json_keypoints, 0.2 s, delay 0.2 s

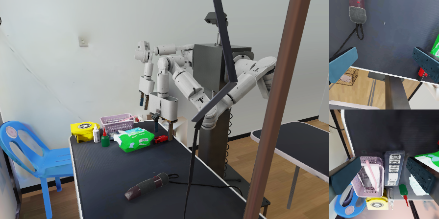R 401 -217 165, 17 1 -98, -10 100 0, 75. L 433 250 187, 0 0 -100, 34 -94 0, 93. Camera 749 1150 653, -32 -88 -34, -94 34 0
{"right": {"points": [380.6, -218.5, 283.2, 406.0, -264.1, 165.2, 396.9, -169.7, 164.9]}, "left": {"points": [432.7, 250.5, 307.2, 452.6, 197.1, 187.4, 413.8, 303.4, 187.1]}}

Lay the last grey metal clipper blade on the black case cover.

{"right": {"points": [357.2, -266.5, 301.1, 383.6, -321.0, 182.9, 373.3, -207.5, 183.2]}, "left": {"points": [432.8, 250.5, 307.2, 452.8, 196.6, 187.4, 413.6, 303.7, 187.0]}}
